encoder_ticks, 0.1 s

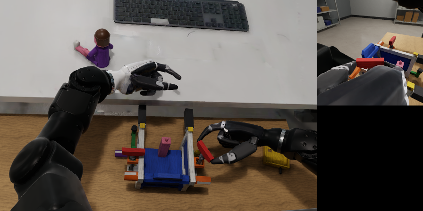R joints -35 -35 54 18 28 -8 22, 379 -25 28, -47 85 -24, 88 48 -1, 50, tips -22 82 169, -24 148 176, -27 102 120, -46 104 116, -64 103 111. L joints -51 19 -34 51 -33 0 -42, 519 51 93, -27 -96 1, 92 -26 -30, 35, tips -6 88 165, -5 143 176, 7 99 121, 26 105 118, 44 109 116. Camera 8 192 713, 57 -13 -81, -2 -99 14
1645,1650,2662,2256,2368,1962,2296,50,-22,82,169,-24,148,176,-27,102,120,-46,104,116,-64,103,111,1470,2262,1658,2630,1670,2051,1572,35,-6,88,165,-5,143,176,7,99,121,26,105,118,44,109,116

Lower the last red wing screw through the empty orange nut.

1647,1656,2664,2271,2363,1951,2298,0,-22,82,169,-24,148,176,-27,102,120,-46,104,116,-64,103,111,1470,2262,1658,2630,1670,2051,1572,41,-6,89,165,-5,142,176,7,99,122,26,105,118,44,109,116
